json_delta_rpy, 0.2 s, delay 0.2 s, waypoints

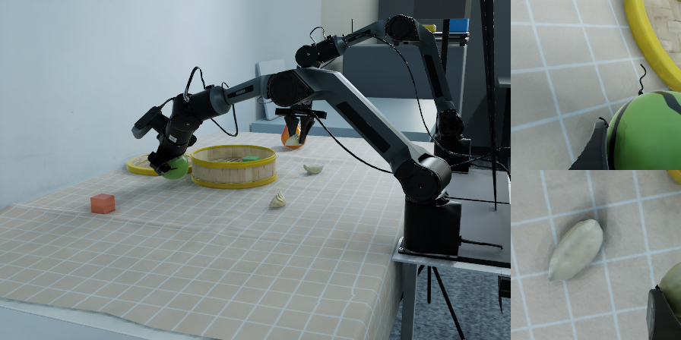R 385 -188 81, 4 29 -96, 99 -12 0, 22. L 610 111 72, 54 -57 -62, -27 -81 51, 71. Camera -70 1241 368, 36 -90 -24, -93 -37 -1

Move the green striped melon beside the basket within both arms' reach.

{"right": {"position": {"x": 40.9, "y": 47.9, "z": 33.8}, "rotation": {"roll": 2.3, "pitch": -0.4, "yaw": -9.1}, "grip": 0.16}, "left": {"position": {"x": -36.9, "y": 43.0, "z": 26.7}, "rotation": {"roll": 2.6, "pitch": -3.7, "yaw": -7.7}, "grip": 0.65}}
